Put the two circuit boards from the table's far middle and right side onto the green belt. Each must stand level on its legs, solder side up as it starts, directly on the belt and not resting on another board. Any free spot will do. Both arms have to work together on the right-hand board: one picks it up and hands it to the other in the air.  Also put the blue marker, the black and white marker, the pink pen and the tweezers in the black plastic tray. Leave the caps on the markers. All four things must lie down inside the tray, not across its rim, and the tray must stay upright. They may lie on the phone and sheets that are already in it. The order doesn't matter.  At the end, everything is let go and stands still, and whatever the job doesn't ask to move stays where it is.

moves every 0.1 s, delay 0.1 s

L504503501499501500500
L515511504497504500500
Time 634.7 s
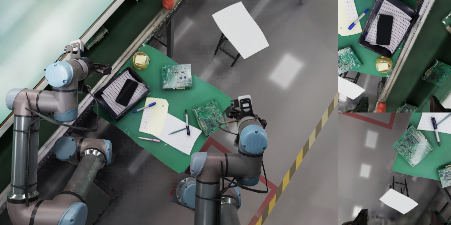C578 R576765303517587546407499537088 L429763357515586548405499532088

L533524507494509501500
L556540509491516502500
L581559506488522504500
L604579497485527506500
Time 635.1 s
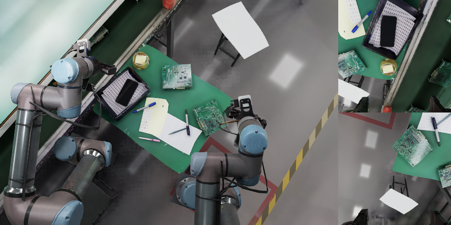C578 R576765303517587546407499537088 L436767358518588544408500538088

L587567494488523505500
L601581480487526507500
L612595461486529510500
L591578464489523508500
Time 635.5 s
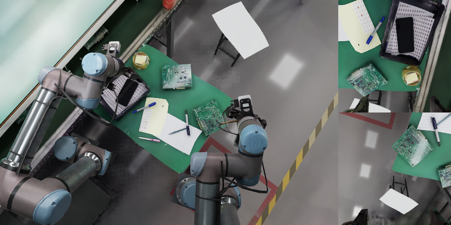C578 R576765303517587546407499537088 L459785357521593529418501557088

L602594444488527511500
L574571454492520508500
L583587433491524510500
L561567446493518508500
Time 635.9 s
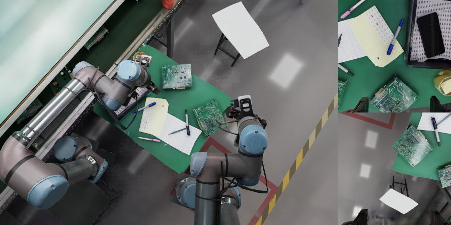C578 R576765303517587546407499537088 L482805346519597516431501573088

L568584425492522510500
L550565440494517508500
L554580421494520510500
L551588408494522512500
